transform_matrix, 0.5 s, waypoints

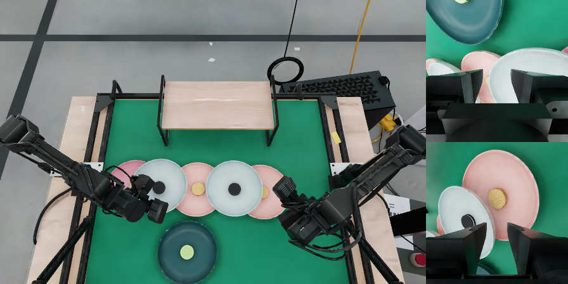R -82 -212 128, 39 36 -85, -59 -60 -53, 25. L -108 183 108, 1 -56 -83, 37 77 -51, 36. Camera -281 8 1018, 41 0 -91, 0 -100 0
right matrix: 0.701 -0.595 0.394 -0.082 -0.713 -0.601 0.362 -0.212 0.021 -0.534 -0.845 0.128; gripper: 0.025
left matrix: -0.928 0.371 0.007 -0.108 0.305 0.773 -0.557 0.183 -0.212 -0.515 -0.831 0.108; gripper: 0.036

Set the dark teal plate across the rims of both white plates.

right matrix: 0.701 -0.596 0.393 -0.083 -0.713 -0.601 0.361 -0.211 0.021 -0.533 -0.846 0.128
left matrix: -0.911 0.411 -0.023 -0.186 0.344 0.730 -0.590 0.186 -0.226 -0.545 -0.807 0.057; gripper: 0.037
